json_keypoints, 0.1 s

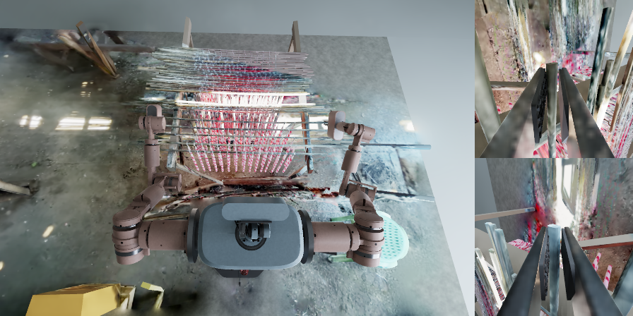R 663 -490 687, 57 0 -82, -82 -2 -57, 10. L 663 473 717, 58 5 -82, 82 -7 57, 10. Camera -47 51 1908, 36 -1 -93, 1 -100 2
{"right": {"points": [594.8, -489.2, 785.9, 675.7, -489.2, 696.0, 651.2, -489.9, 678.9]}, "left": {"points": [593.7, 467.1, 815.1, 675.0, 472.3, 725.8, 650.6, 474.2, 708.7]}}

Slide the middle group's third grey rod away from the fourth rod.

{"right": {"points": [592.4, -490.1, 784.5, 669.7, -490.3, 692.1, 653.3, -490.6, 680.6]}, "left": {"points": [591.7, 466.8, 815.3, 669.2, 472.0, 723.4, 652.9, 473.3, 711.9]}}
